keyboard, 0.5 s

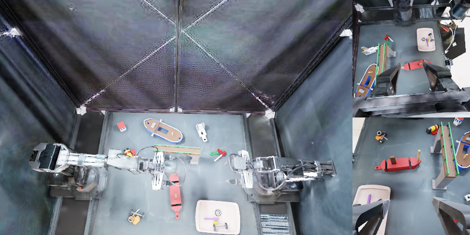R 239 987 218, -68 74 2, 2 0 100, 65. L 1 987 206, 67 74 -4, -4 -1 -100, 65. Camera 1251, 1 90 44, 100 -1 0

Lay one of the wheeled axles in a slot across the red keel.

R> d13 f1 w2 l1 L> d1 w1
